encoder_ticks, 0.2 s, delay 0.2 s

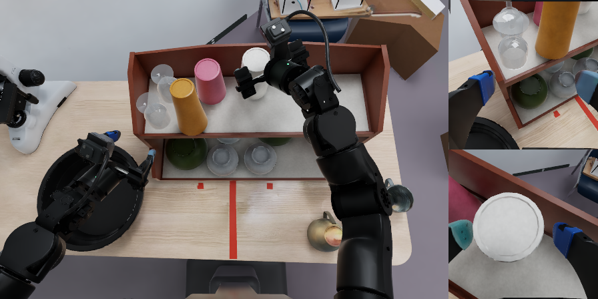R joints 69 16 -42 56 47 11 -50, 507 -50 313, 62 34 -71, 47 -88 -1, 88. L joints -24 -89 41 112 -76 -6 2, 329 223 306, 78 -39 -50, -44 -90 0, 83. Camera 150 -3 850, 28 5 -96, 0 -100 -6
2830,2233,1566,2680,2587,2174,1476,88,1776,1032,2510,3322,1188,1984,2074,83

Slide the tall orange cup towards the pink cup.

2833,2226,1561,2677,2583,2173,1476,89,1776,1032,2510,3322,1188,1984,2074,83
